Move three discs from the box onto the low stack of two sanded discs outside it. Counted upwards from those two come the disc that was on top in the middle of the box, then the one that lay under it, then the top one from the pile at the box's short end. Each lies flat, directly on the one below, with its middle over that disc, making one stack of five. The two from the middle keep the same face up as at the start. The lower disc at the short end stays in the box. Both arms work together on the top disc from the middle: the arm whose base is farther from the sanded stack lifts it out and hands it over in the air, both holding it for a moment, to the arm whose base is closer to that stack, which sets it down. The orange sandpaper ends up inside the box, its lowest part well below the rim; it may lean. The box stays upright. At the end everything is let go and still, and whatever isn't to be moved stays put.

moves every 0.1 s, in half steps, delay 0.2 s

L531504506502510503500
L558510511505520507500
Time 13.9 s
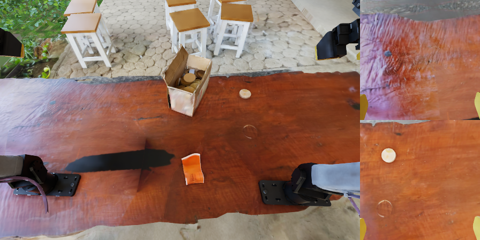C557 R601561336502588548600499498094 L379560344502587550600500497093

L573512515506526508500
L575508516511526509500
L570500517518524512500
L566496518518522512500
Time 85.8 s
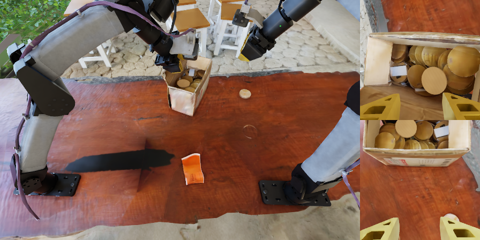C557 R548573358452586518537501593033 L502584362554581524477541412034

L508546512500502507500
L510554510500502507500
L508568512498502511500
L502570511497502514500
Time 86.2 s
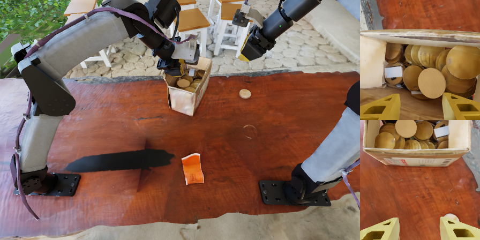C557 R548573358452586518537501593033 L503589363553582522477539411034

L501562509497502514500
L500550507499502513500
L499532506500502510500
L499522506501502509500
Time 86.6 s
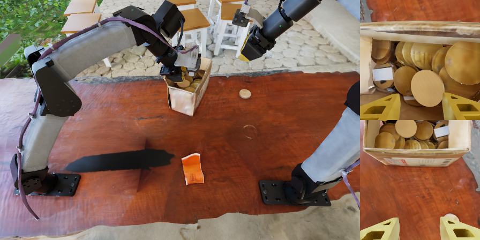C557 R548573358452586518537501593033 L504598364549585520474536410034

L498518501501502509500
L494522499500502510500
L492528496497502514500
L492532496497502514500
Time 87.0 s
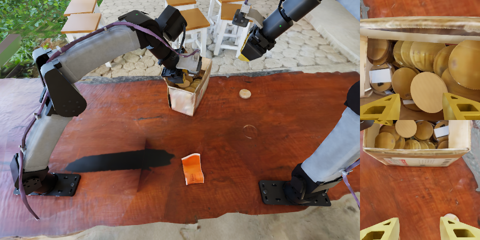C557 R548573358452586518537501593033 L504600365548585521474536411034

L493528493496502512500
L489522488496502512500
L489518488497502509500
L492518488497502509500
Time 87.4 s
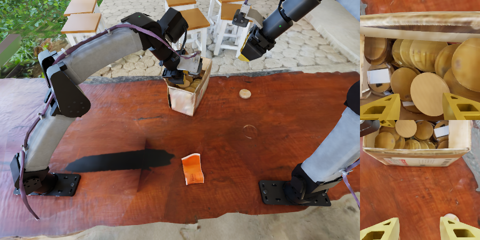C557 R548574359452586518537502593033 L505602366546586521473536411034

L492518488497502509500
L492516488497502509500
L493514490497502509500
L496512491497502507500
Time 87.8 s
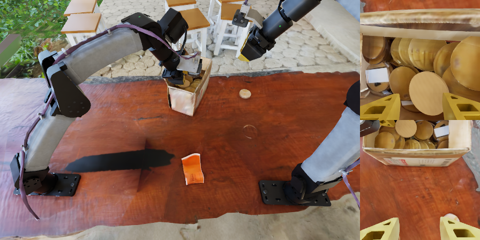C557 R548574359452586518537502593033 L504603366545587521473536410034

L498508494
L498502497
hold
hold
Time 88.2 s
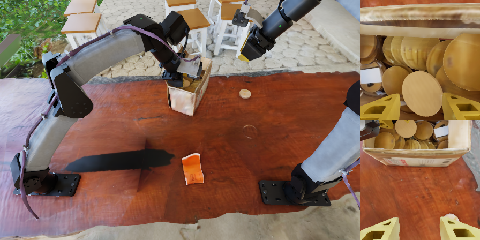C557 R548573359452586518537502593033 L504604365543588520471534410034

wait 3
L500506500500498500500
L498512497498498504500
L498516497
L501516497
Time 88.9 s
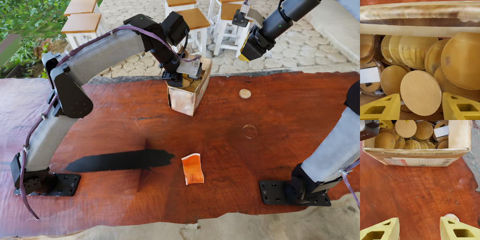C557 R548573359452586518537502593033 L503605364542589519471533410034

L501518497499498503500
L502522499
L503514501501498502500
L503510498
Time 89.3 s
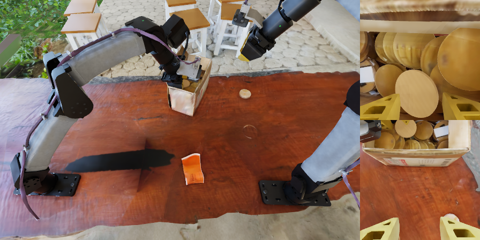C557 R548573359452586518537502593033 L503607364540590519470532410034

L506504498
L506504501503496501500
L507504503504494499500
L506502505504494499500
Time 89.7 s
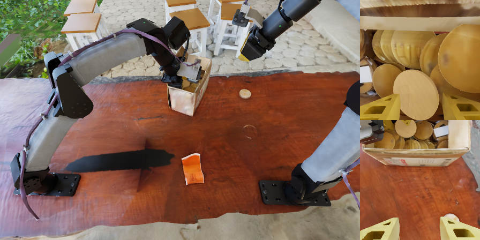C557 R548573359452586518537502593033 L502608364539590520470532410034

L508502509506492498500
L508498512508490497500
L508498509505490497500
L508496509504492495500
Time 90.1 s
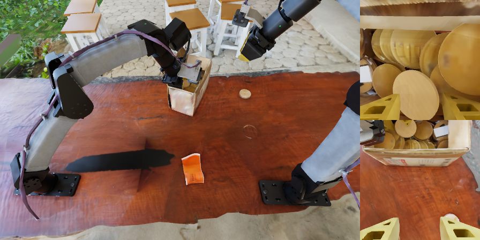C557 R548573359452586518537502593033 L502609365537590522470534411034

L507492507504494495500
L507492507504494495500
L507494507503494493500
L506494505501496494500
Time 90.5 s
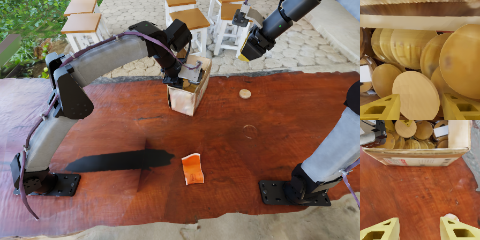C557 R548574359452586518537502593033 L503609365536590523471534411034

L504494502
L503492501
L503492501
L504492499
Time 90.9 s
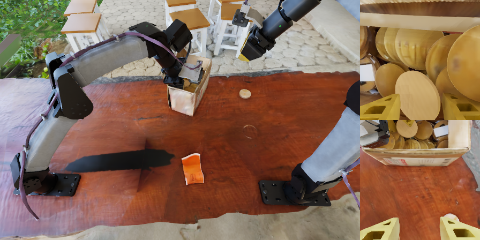C557 R548574359452586518538502593033 L503609366537590525474536410034

L504494499
L503494501
L503494501
L503494501
L503494501
L504494499
L503494501
L503494501
L503494501
L503494501
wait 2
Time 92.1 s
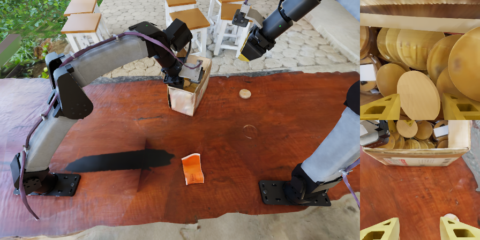C557 R548574359452586518538502593033 L503609366537589525474536410034

L499504498
L497506499
L497506499
L497504502505498504500
L497500502510496508500
L496498505515494507500
L496494505515494507500
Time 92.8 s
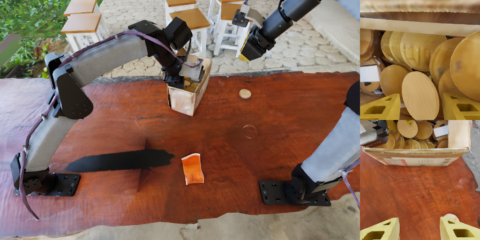C557 R548574359452586518538502593033 L504608366539589525475536410034

L493490507515492504500
L493480507516492501500
L491474511514492500500
L493470515516494499500
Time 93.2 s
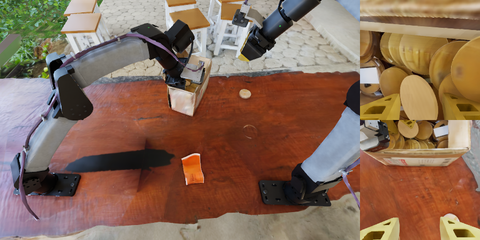C557 R548574359452586518538502593033 L505609366537588529475539412034

L493468517516494499500
L491464516517494496500
L490464514515494497500
L490462510513494498500
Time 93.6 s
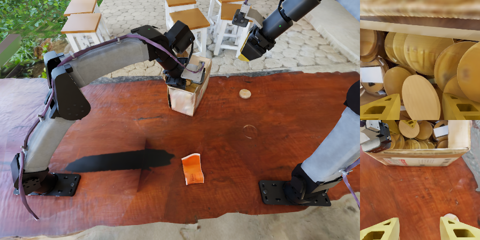C557 R548574359452586518538502593033 L505609367537587532476542413034

L492464510512494499500
L491466508512496499500
L491466508511496498500
L490466507511496498500
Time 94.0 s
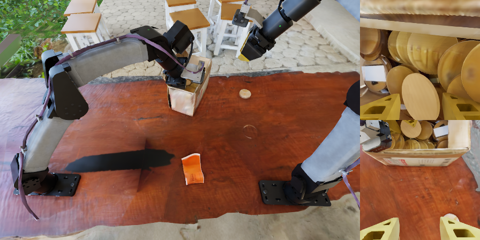C557 R548574359452586518538502593033 L505609368537587533477544413034

L492470506509496499500
L495478503506498498500
L499492503
L500504500
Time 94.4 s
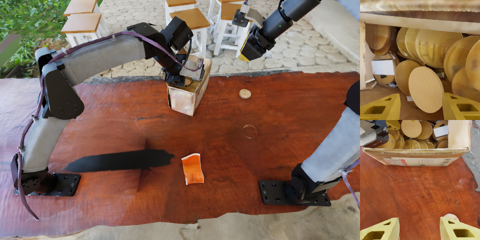C557 R548574359452586518538502593033 L504605368538585537478547415034

L499510498
L499510498
L501508497
L501506497
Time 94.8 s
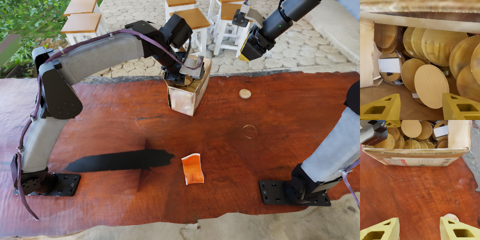C557 R548574359452586518538502593033 L504604369538584539479548415034

L500506500
L500506500
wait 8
R476508514499500503495 L498504494498500501492
R451518527501500504495 L498504489497500502492
R436524537501502504494 L497506485
R422528539501500504494 L496506481497502502494
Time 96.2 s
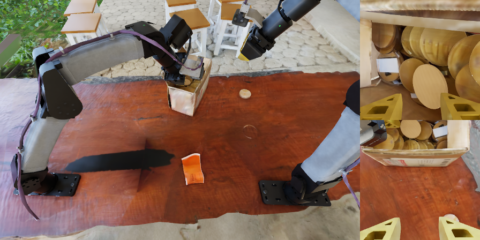C557 R547574360452586519538502592029 L504604369538584538479548415028

R420524543503502505494 L494504477495502503494
R426518544505502507494 L497490478
R426520544505504507494 L498478480498502497494
R423520546505504507494 L496478476498500497494
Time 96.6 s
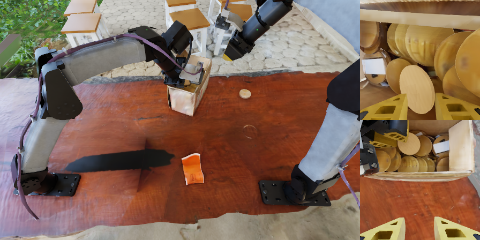C557 R536579365450585518537503593021 L503608367535587536477545414021

R425520542503504505494 L497476478
R425528542503504505494 L500474483498500494500
R427536538502504503495 L502472489500500493500
R436536534501504502495 L503474493500500493500
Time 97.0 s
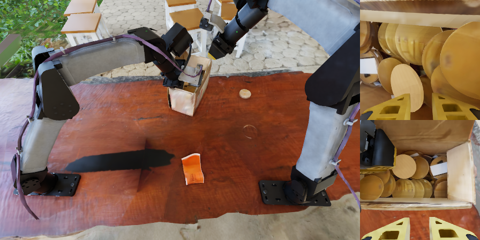C557 R524583372448583519538502592012 L502609364534588534475543413015

R441548534497504499495 L503474493500500493500
R444558531494504499495 L503474493500500493500
R457550522494502499500 L503474493500500493500
R464558515492502496500 L503476493498500494500
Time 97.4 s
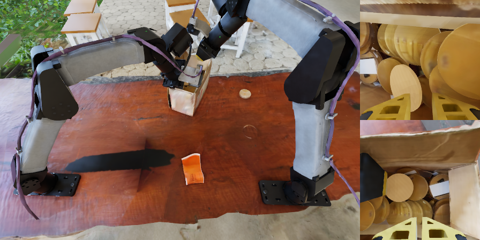C557 R515589378448583519539503592000 L502609364534588534475544413015

R468556510492502496500 L504484495
R472546509493502497507 L502494496
R478548503492500498500
R484544501492500498500
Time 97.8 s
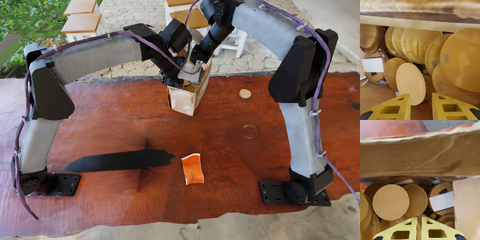C557 R510598380449585516540507591000 L502605363536586534477544413015

R486540500493500497500
R486528500
R486526500496498501500
R486522497
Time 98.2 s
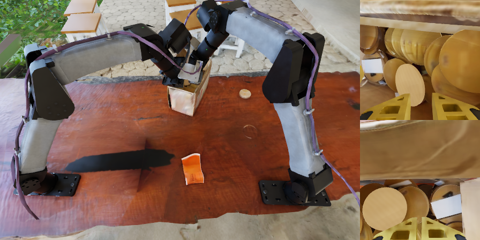C557 R509604381451586513541510590000 L502605363537586534477544413015

R486524497496498501500
R488528496494498499500 L497508499
R488534494492498498500 L497508499
R488534494492498498500 L499508498
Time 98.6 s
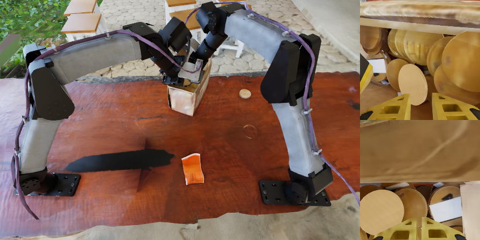C557 R509606382451586513542510590000 L503604363537586534477545413015

R487522492493496500500 L500508500
R489514491 L500508500
R490508490 L500508500
R491508487 L500506500
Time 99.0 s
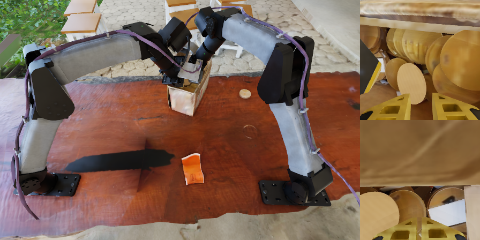C557 R508610382452587511542512590000 L502604363537586534477544413015

R491508487 L500506500
R493510486496496501500 L500506500
R493514483493496500500 L500506500
R494514485493498500500 L500506500
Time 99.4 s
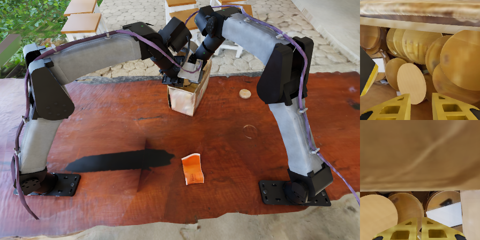C557 R508609383451586512542511590000 L502604363537586534477544413015

R496512488494498499500 L500506500
R500512490 L500506500
R504512492 L500506500
R504510495 L500506500
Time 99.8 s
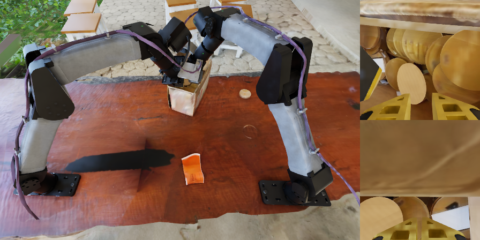C557 R507609382450586511541512591000 L502604363537586534477544413015

R503504498 L500506500
L500506500
L500506500
L500506500
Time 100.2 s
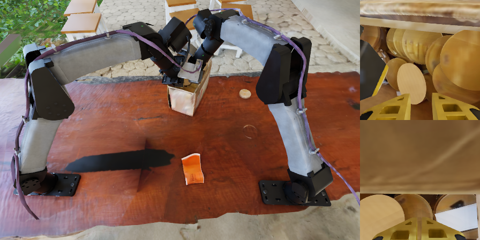C557 R507611381451587509541514590000 L502604363537586534477544413015

L500506500
L500506500
L501506502
L500506500
L500506500
L500504500
L499504503
L499504503
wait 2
L498496501
L498494501
R500506500 L498494501
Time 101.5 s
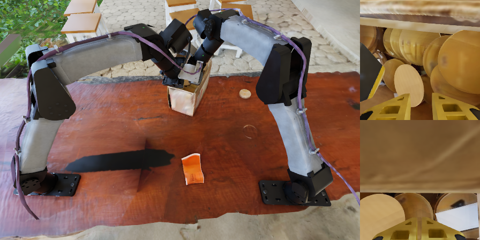C557 R507611381451587509541514590000 L502606363536587534477543413015

R499514498498500501500 L500496500
R499514498 L500496500
R498516497 L498496501
R495518496498500504500 L500496500
R495514496 L500496500
R491500497500500507500 L500496500
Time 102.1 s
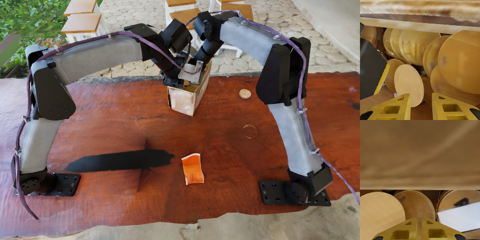C557 R507613380452588507541515590000 L502606363536587534477543413015

R492502491497500507500 L500496500
R491502487495502506500 L500496500
R492502481492502506500 L500496500
R492502481493500505500 L498496501
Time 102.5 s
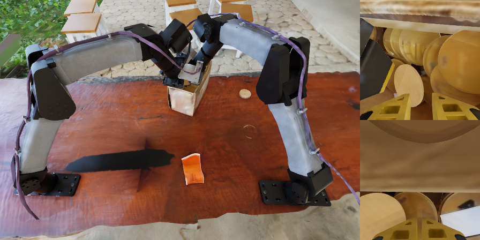C557 R507614380451587506540517590000 L502606363536587534477543413015

R493502483493500505500 L500496500
R495502482495500503500
R496502483495500503500
R496502483494498502500
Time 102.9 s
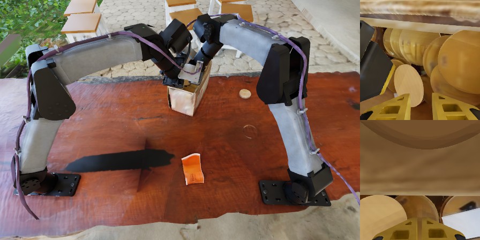C557 R506614380450586506541518590000 L502606363536587534477543413015

R496502483494498502500
R496502483494498502500
R497502485
R498502487
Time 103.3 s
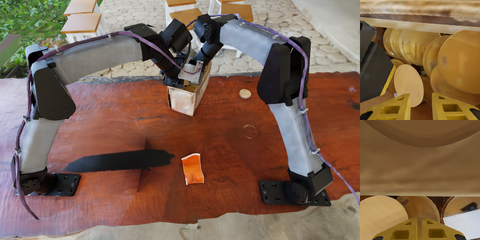C557 R506614379449586506541518590000 L502606363536587534477543413015

R499502488
R498500489
R498500489
R499500491
R499502491
R499502491
R499502491
R500500493
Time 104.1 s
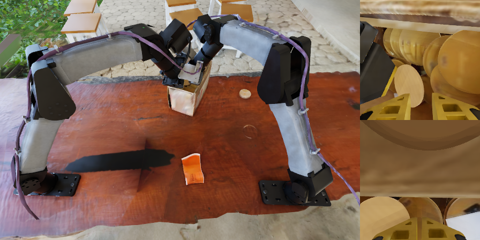C557 R506614379448585505540519589000 L502606363536587534477543413015

R498498489
R498496487
R496496483496500501500
R496498483
R496498488
R498498494
hold
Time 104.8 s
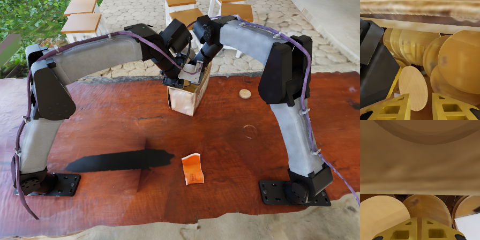C557 R505614377447585503540521589000 L502606363536587534477543413015

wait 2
L500504500
L500508500
L501512502
L499510503
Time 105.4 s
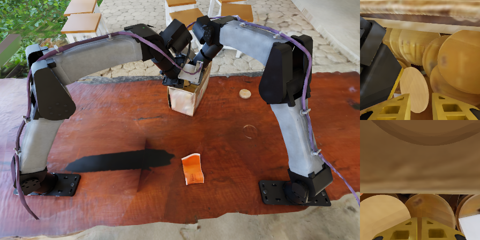C557 R505614376447585503540522589000 L502606363536587534477543413015

L499512503
L499514503
L498512504
L497510502
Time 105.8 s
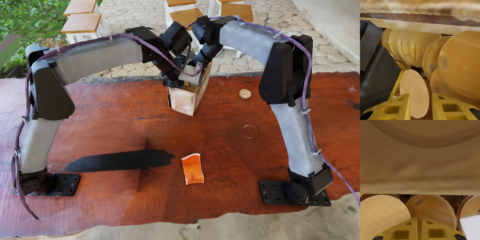C557 R505614376447585503540522589000 L503607364537586534477544413015

L497510502
L497510502
L497510502
L497508502
L497508502
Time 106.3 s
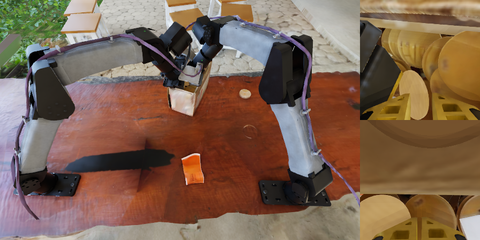C557 R505614376447585503540522589000 L503608364537586534477544413015

L497508502
L498508501
L500506500
L499506498
L499506498
L499506498
L499506498
L499506498
L501506497
L501506497
L499506498
L499506498
L499506498
L499504498
L499504498
L499504498
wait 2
L500506500
L500508500
L502508503503498501500
L502508506506496498500
L503504508506496498500
L501496512506496498500
L499486513507496500500
L499482513509496499500
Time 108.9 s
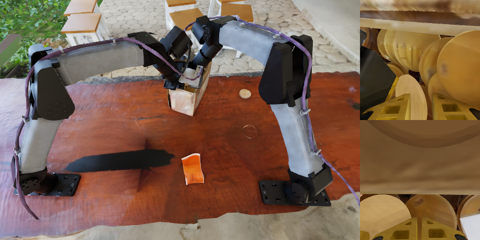C557 R505614376448585503540522589000 L503610364537586535477545414014

L500482514511496498500
L501482516513496498500
L503484518512496496500
L503486518512496496500
L501486516511496498500
L500486514511496498500
